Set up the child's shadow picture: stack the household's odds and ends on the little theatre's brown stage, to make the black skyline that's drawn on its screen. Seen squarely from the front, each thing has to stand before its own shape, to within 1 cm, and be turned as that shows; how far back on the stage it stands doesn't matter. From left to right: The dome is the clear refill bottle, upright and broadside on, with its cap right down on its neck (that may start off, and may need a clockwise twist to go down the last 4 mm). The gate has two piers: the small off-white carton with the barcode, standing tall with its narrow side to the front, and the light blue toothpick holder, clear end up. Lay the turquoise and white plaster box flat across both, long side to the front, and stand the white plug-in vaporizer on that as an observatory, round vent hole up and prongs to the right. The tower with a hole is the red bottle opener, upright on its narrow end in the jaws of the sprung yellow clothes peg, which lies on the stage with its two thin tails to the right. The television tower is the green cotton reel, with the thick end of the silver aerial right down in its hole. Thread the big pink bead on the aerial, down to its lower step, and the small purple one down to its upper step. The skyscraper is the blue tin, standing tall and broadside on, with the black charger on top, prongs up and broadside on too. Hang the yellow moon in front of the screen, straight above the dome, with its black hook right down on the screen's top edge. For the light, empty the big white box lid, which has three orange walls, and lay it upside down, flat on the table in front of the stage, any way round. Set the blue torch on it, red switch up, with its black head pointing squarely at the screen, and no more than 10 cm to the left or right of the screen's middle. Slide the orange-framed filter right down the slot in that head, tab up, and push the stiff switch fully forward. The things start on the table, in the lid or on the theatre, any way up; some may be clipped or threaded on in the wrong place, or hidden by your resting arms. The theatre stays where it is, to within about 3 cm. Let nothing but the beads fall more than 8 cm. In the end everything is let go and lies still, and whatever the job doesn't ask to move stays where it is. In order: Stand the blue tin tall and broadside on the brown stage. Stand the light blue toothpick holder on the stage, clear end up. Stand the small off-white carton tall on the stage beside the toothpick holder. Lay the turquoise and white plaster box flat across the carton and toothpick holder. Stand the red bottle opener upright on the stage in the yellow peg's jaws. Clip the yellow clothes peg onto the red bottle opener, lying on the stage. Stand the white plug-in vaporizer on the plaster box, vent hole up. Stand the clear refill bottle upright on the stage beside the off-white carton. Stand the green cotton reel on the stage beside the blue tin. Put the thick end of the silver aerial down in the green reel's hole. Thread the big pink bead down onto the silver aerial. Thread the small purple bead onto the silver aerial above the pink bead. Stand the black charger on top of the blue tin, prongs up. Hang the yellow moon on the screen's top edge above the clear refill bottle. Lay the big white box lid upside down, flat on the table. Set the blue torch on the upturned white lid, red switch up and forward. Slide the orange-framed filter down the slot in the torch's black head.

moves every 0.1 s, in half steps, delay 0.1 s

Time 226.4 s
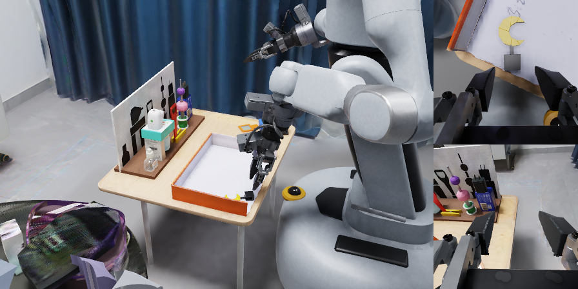C531 R519641620413546519525509596054e637538636 L517682493472596498491499600050e570588414

L504510501
L500504498
Le512502505
Le512502507
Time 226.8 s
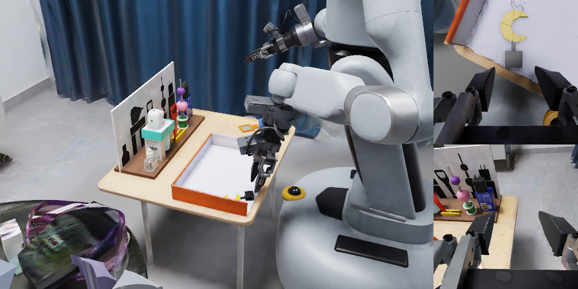C531 R519641620413546519525509596054e638539636 L518683493473596497489500599050e571589415

hold
hold
hold
L494514501500502500500
L491524498
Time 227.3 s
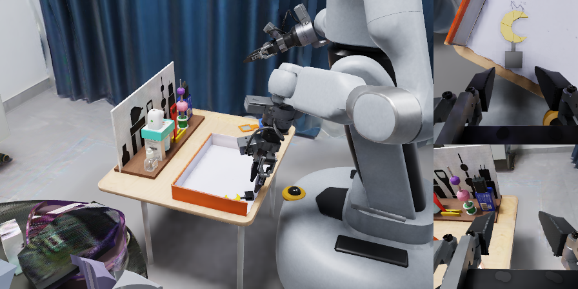C531 R519641620413546519525509596054e638539636 L518683493473596498489499599050e573589416

L488526495498504500500
L491522498
L496514499
L498512500e510504508
